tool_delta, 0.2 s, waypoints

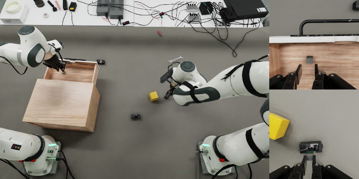R 261 1002 396, 1 100 0, 74 0 68, 16. L -467 898 516, 1 100 0, 100 -1 -8, 30. Camera 1074, 1 92 39, 100 -1 0

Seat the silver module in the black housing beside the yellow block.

R499501504500500499484 L500500500500500500501
